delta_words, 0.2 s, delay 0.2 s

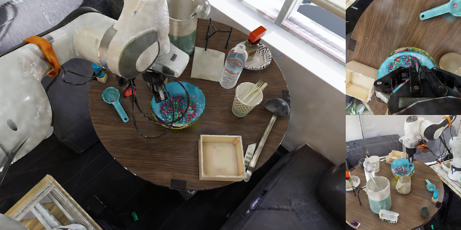R -41 610 361, 3 100 -8, -34 9 94, 7. Camera 733, 1 90 44, 100 -1 0

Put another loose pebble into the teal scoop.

R left 69 down 5 away 22 tipaway 2 ccw 34 close 7
